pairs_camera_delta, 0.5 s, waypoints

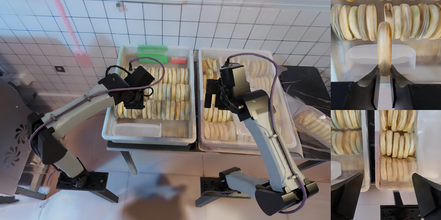R 209 -33 759, 4 -23 97, 100 6 -3, 86. L -118 -19 841, 4 -1 100, 100 4 -4, 16. Camera 922, 2 -51 -86

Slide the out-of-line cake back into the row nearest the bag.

R: position x=+13 y=-5 z=-9 rotation rx=+0.7 ry=-0.7 rz=-1.3 grip=+1 | L: position x=-6 y=-2 z=-3 rotation rx=+0.4 ry=-2.3 rz=-0.2 grip=-3
